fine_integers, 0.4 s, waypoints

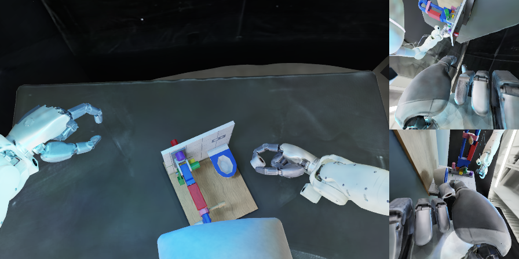R 394 -139 89, -16 97 -20, -82 -1 58, 31, tips -43 -76 199, -40 -115 198, -20 -77 98, -1 -80 91, 17 -86 81. L 437 244 335, 10 -72 -68, 97 -9 23, 26, tips -46 80 195, -44 114 195, -20 75 101, 1 78 94, 18 84 83. Camera 176 51 1037, 33 -2 -94, -6 -100 0
39389,-13915,8901,-11128,18070,16016,3126,-4312,-7580,19873,-3994,-11510,19824,-2036,-7708,9799,-66,-8009,9124,1691,-8628,8094,43662,24351,33505,18434,15228,-5485,2609,-4556,8048,19532,-4390,11384,19500,-2031,7532,10070,59,7759,9449,1835,8367,8263

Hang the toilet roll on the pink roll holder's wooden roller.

33137,-18205,11436,-8305,15579,18311,0,-4312,-7578,19873,-3993,-11506,19823,-2025,-7692,9815,-59,-7999,9134,1689,-8631,8092,43660,24336,33478,18439,15231,-5482,2864,-4512,8131,19497,-4386,11374,19497,-2033,7536,10065,50,7772,9434,1835,8367,8263
